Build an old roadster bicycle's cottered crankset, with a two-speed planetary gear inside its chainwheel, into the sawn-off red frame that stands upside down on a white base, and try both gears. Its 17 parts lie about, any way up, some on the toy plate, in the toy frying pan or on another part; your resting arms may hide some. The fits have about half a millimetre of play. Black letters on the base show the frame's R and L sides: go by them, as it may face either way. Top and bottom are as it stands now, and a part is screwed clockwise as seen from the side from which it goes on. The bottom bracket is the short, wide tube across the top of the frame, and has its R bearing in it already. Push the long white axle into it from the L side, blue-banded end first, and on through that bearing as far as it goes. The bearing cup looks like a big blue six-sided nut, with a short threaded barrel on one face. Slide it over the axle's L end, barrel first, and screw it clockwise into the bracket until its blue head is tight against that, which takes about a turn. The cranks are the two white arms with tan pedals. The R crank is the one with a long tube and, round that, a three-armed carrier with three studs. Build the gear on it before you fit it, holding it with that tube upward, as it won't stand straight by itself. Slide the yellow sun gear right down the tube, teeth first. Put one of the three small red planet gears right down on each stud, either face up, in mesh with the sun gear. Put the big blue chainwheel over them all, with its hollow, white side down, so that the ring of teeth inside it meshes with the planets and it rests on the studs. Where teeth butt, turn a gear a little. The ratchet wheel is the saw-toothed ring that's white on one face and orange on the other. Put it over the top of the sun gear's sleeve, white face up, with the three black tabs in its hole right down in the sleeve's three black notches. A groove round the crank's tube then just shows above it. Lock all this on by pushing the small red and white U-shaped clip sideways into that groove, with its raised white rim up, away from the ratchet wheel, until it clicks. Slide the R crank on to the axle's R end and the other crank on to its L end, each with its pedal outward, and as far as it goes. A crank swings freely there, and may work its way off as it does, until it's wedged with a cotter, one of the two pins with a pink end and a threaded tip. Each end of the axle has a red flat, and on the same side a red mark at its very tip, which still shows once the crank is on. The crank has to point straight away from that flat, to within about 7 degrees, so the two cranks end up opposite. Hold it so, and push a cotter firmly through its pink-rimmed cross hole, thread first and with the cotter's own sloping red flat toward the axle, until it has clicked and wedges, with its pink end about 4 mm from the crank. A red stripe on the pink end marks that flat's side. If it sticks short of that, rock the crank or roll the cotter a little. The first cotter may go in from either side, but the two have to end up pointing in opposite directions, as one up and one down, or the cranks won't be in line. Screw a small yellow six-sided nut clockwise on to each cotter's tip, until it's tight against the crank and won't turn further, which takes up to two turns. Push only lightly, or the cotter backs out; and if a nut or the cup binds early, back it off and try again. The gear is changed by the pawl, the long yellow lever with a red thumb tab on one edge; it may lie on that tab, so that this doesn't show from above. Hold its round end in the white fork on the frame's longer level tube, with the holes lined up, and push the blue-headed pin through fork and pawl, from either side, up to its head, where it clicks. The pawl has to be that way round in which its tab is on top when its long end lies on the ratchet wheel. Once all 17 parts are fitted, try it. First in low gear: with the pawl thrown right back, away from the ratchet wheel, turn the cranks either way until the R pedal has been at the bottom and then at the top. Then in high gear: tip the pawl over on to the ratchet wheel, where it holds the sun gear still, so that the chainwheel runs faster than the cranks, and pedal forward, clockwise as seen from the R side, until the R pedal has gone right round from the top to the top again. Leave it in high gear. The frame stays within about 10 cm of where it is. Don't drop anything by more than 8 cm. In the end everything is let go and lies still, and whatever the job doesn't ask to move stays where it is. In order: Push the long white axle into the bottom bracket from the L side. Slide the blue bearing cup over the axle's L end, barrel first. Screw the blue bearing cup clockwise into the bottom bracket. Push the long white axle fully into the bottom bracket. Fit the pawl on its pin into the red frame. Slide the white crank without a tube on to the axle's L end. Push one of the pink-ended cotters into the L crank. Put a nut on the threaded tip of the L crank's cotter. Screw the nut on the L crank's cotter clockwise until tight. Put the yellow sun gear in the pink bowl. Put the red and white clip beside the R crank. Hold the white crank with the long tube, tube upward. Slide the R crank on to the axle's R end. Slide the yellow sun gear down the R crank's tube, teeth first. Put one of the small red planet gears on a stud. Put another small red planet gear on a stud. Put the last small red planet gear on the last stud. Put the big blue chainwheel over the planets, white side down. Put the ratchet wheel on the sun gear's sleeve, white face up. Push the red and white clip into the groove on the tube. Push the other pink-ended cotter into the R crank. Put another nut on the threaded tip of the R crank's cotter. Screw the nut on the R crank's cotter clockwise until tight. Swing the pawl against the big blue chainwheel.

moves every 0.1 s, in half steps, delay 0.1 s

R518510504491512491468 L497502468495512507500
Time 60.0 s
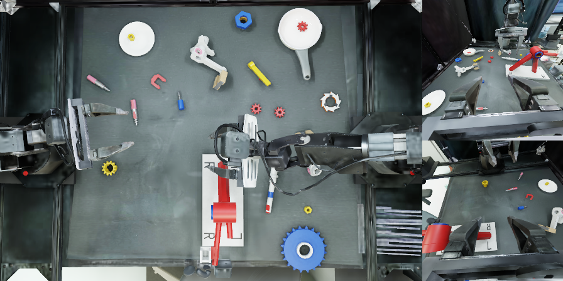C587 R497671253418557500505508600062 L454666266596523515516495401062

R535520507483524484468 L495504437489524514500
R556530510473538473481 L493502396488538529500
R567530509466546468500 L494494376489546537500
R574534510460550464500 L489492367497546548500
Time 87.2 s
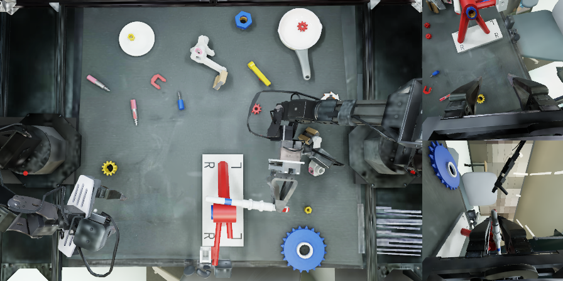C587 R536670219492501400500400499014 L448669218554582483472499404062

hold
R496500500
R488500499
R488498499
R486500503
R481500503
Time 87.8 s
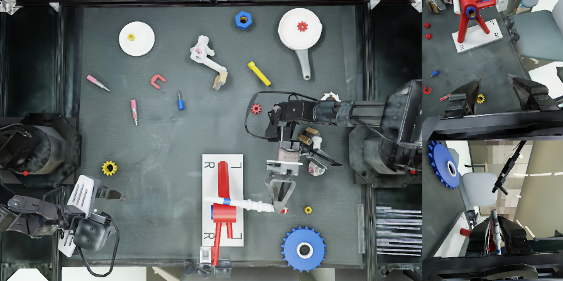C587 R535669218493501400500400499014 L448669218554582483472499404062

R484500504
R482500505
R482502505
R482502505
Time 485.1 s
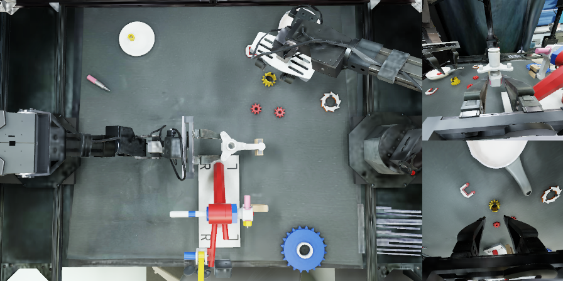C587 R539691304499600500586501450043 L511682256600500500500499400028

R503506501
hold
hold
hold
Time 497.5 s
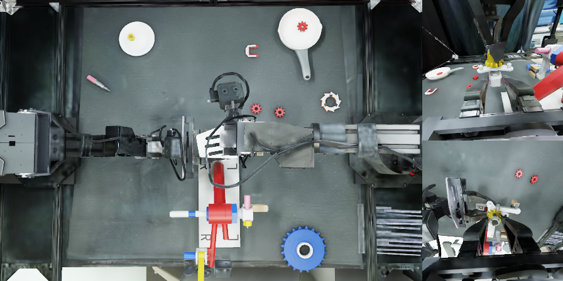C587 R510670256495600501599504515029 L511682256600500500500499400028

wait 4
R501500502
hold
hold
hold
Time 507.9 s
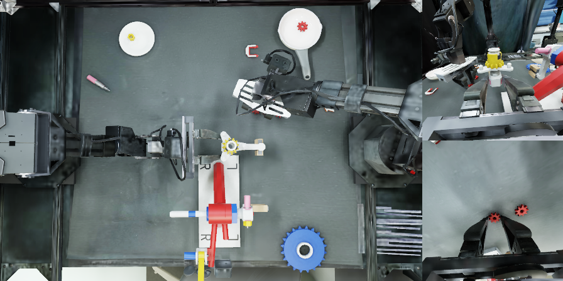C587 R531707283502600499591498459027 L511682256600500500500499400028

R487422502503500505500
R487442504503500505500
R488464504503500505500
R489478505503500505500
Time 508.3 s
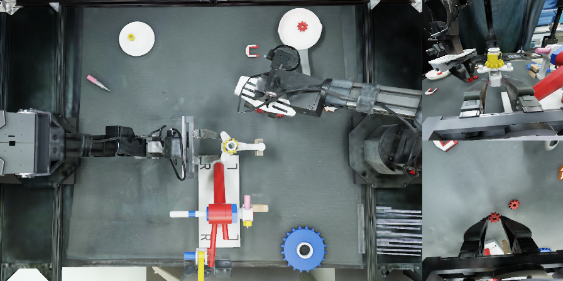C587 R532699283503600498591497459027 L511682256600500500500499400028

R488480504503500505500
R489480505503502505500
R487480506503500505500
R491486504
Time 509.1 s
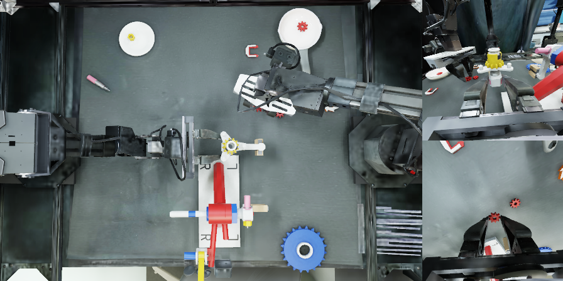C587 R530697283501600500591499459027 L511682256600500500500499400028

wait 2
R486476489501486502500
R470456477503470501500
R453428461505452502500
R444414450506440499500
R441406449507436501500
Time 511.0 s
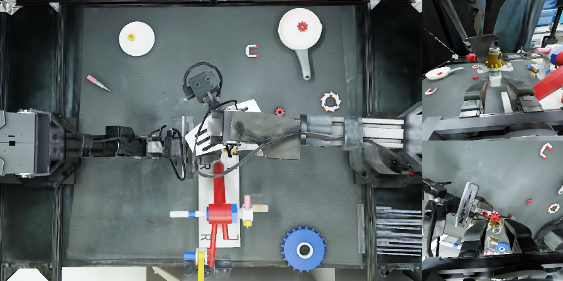C587 R505667263495600507589502545027 L511682256600500500500499400028

R503514501
R505512502
R503508501
R501504502
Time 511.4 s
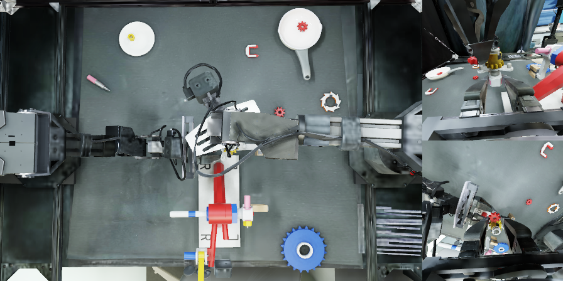C587 R505669263496600506589501546027 L511682256600500500500499400028

hold
hold
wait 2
R503498501501506506500
R507500501500512513500
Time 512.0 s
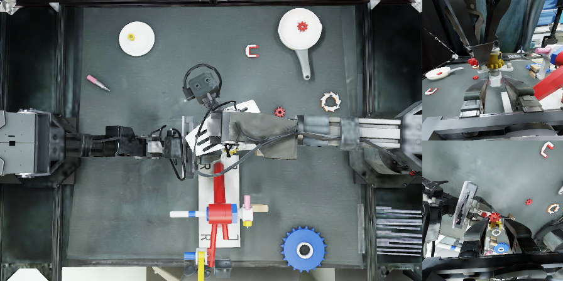C587 R505670263496600506589500546027 L511682256600500500500499400028

R506498499501510515500
R506494499502508513500
R503496501501506506500
R503498501
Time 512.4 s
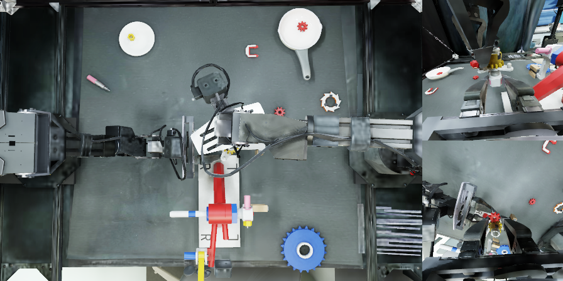C587 R506671263491599507591506541027 L511682256600500500500499400028

R502502499
R502504499
R502508499
R500500500
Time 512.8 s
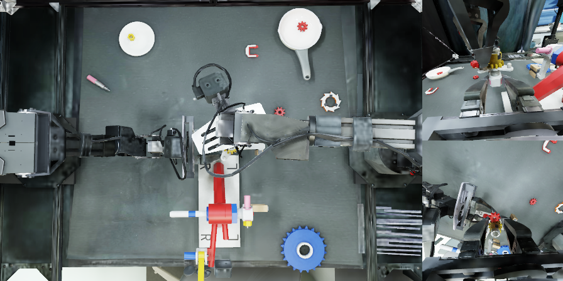C587 R506671263490599507591507541027 L511683256600500500500499400028

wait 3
R500504500
R500506500
R500506500
R500508500
R500508500
R500508500
R500508500
R500508500
R500508500
R500508500
R500508500
R502508499
R502508499
R500506500
R502508499
R502510499
R501508497
R499508498
R499508498
R499508498
R499508498
R497508499
R500508500
R500508500
R503510501
R503510501
R502510499
R504508498
R503508496
R503508496
R503510496
R500508496
R500508496
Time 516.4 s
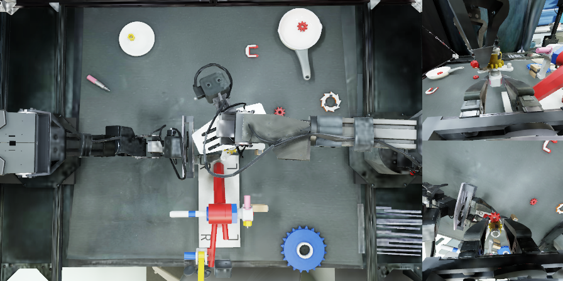C587 R506671263489599507591508540027 L511683256600500500500499400028

R499508494
R499510494
R500510496
R498512496
R499512498
R498512496
R496510497
R497510499
R497510499
R498510501
R500510500
R501510502
R501510502
R503510501
R503512501
R503510501
R504510498
R504510498
R504510498
R503508496
R501508497
R502510495
R502510495
R500510496
R500512496
R500512496
R500512496
R498512496
R498512496
R497512499
R499512498
R499512498
R498510501
R500510500
R500508500
R500508500
R501510502
R503510501
R504512500
R504510500
R504512500
R502510499
R504510498
R501510497
R503510496
R500508496
R501510497
R502512495
R500512496
R500512496
R498512496
R498512496
R497512499
R497512499
R497510499
R497508499
R500508500
R500508500
R501508502
R502510499
R503510501
R503510501
R503510501
R502508499
R504510498
R505510497
R505510497
R503508496
R500508496
R502510495
R503510496
R500508496
R500512496
R497510495
R500510496
R498510496
R498510496
R498510496
R497508499
R498508501
R500508500
R498508501
R501508502
R503508501
R502508499
R503510501
R504510500
R504508498
R504508498
R504508498
R504508498
R502508495
R503510496
R500508496
R500510496
R500510496
R500510496
R497510495
R498510496
R498510496
R498510496
R499510498
R497510499
R498508501
R500508500
R500510500
R500510500
R503508501
R503510501
R504510500
R504510500
R504508498
R504508498
R503510496
R503508496
R502508495
R503508496
R500508496
R500510496
R502512495
R499512494
R498510496
R497510495
R499512498
R498510496
R500510500
R499508498
R499508498
R500508500
R500508500
R500500500500500500500
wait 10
R500496500
R500488500
R500488500
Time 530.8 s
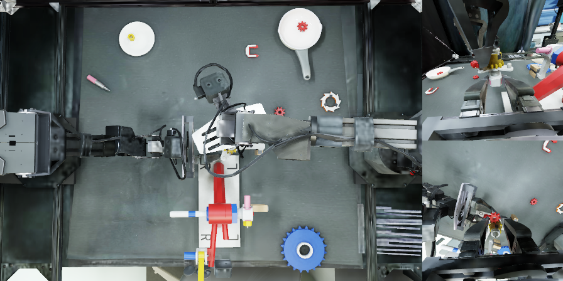C587 R506671263489599507591507540027 L511682256600500500500499400028

R498490501
R498492501 L497506499
R496492502 L500504500
R496492500 L498506501
R496492500 L499504498
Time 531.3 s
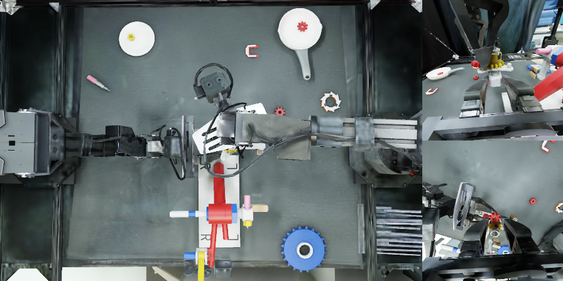C587 R507671263490599507591507540027 L511682256600499500500499400028

R496494502 L498506501
R498494501 L500504500
R498496501 L498506501
R498496501 L498504501
hold
L498504501
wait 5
R501500497
R500500496
R502500495
R503500496
R503500496
hold
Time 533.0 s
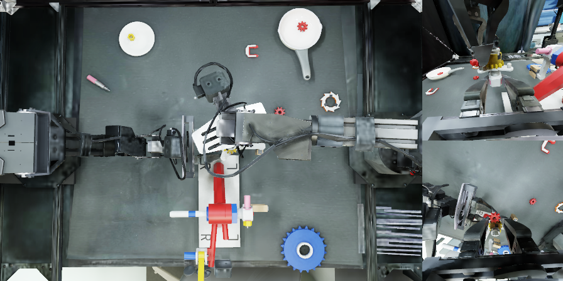C587 R506670264489599507591507540027 L511682256600500500500499400028

R503502496
R503502496
R501502497
R503502496
R504504498
hold
R503504496
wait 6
R500500500494500492500
R500502500490500485500
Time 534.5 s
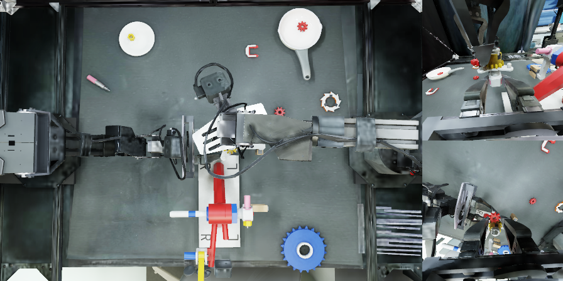C587 R507670263489599507591507540027 L511682256600500500500499400028

R495502503487500482500
R494500505486500485500
R492500506491500491500
R492500506496502496500
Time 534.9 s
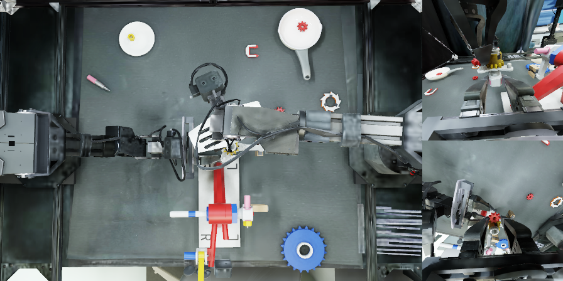C587 R507670262499600501592500540027 L511682256600500499499500400028

R492502506
R492500506
R492502506
R494500505
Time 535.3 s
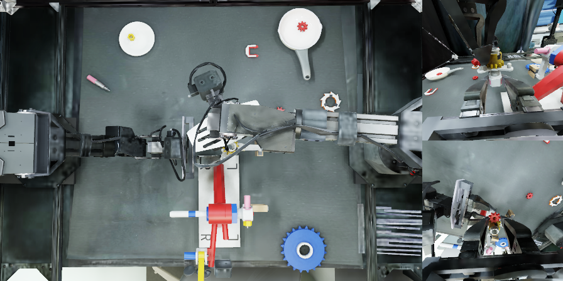C587 R507670262501600500592499540027 L511682256600500499499499400028

R496500506
R497502504
R498500505
hold
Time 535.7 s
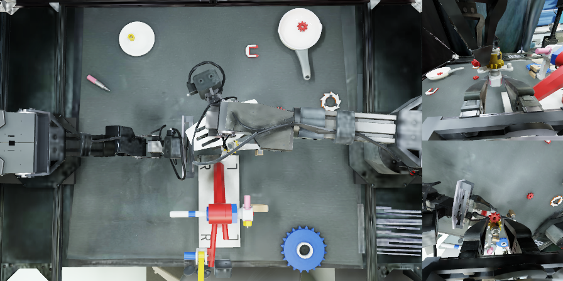C587 R507670263501600499592500539027 L511682256600500500500499400028

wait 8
R500502500
R499504498
R500506500
R502508499
R504510500
R506514499
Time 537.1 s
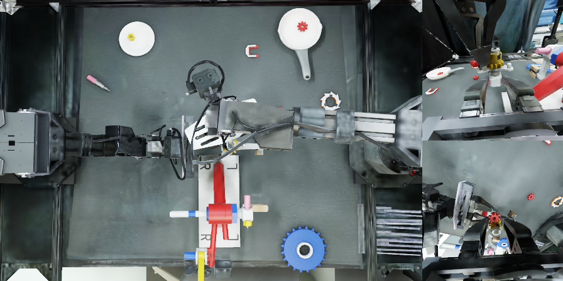C587 R506670263499600499592501539027 L511682256600500500500499400028

R507516496
R508518498
R506518499
R506520499
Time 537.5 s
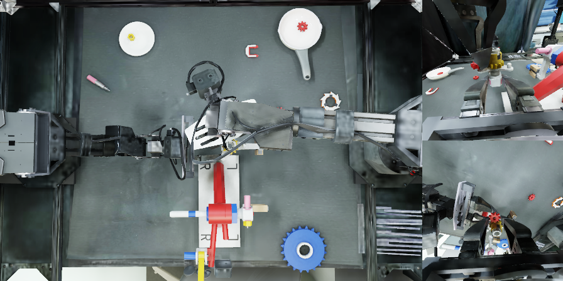C587 R506671263499600499592501539027 L511682256600500500500499400028

R508516498
R508516498 L501496497
R500500500500500500500 L501496497
R500500500 L502496499
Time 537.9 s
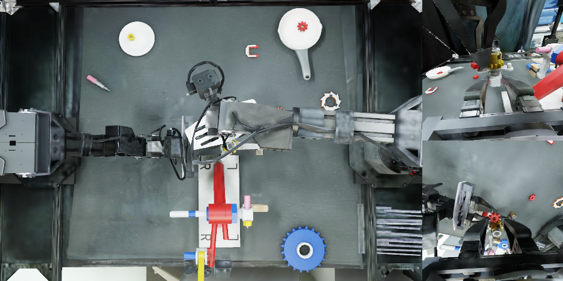C587 R506672263498600499592502539027 L511683256600500500500499400028

L502496499
hold
R504502498 L502496499
R504502500 L501496502
R506502499 L502496499
R506502499 L502496499
R506500499 L502496499
R507502501 L502496499
R506502499 L501496502
R507504501
R506502499
R506502499
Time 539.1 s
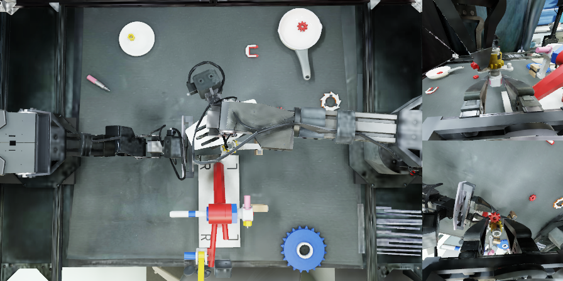C587 R506672263498600499592502539027 L511683256600500500500499400028

R504502500
hold
R503498501
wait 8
R497500499
R496502497
R495504498499500503500
R492504497
R492502497
R494502496
R492502497
R494502496
R494502496
R492502497
R495502498
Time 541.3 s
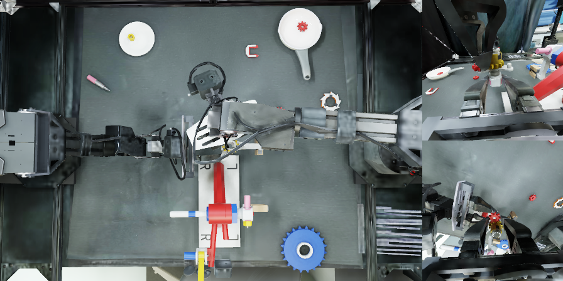C587 R506672263498600499592502539027 L511682256600500500500499400028

R495502498
R495500498
R496502500
R495500498
R495502498
R497502499
R496500500
R496500497
R496500500
R497498499
R496500497
R496500500
hold
hold
R495498498
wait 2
R496500497501500502514
R496500500501500502514
R499498498500500500509
hold
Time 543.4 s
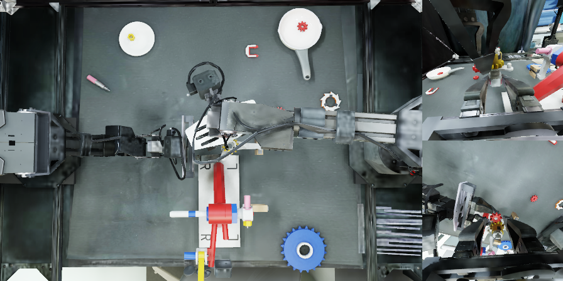C587 R505673263496600499592503539040 L511682256600500500500499400028

hold
hold
hold
hold
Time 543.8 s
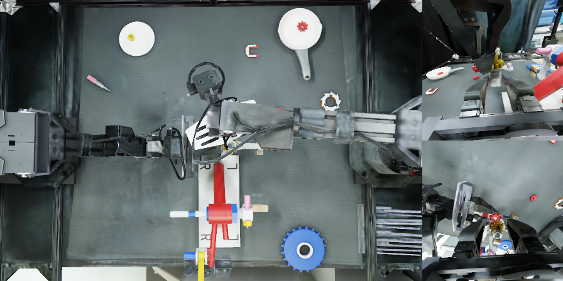C587 R506673263497600499592503539040 L511682256600500500500499400028

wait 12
R500472500
R501444502501498502500
R533442517501478506500
R567452531504458512500
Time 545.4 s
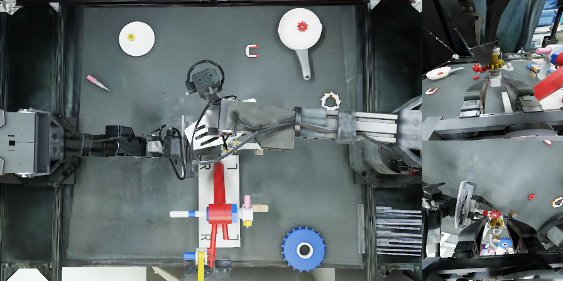C587 R506668263498600499591502541040 L511682256600500500500499400028

R594490545506448513506
R605528553509446509506
R604558551507448505500
R602572547507452501500
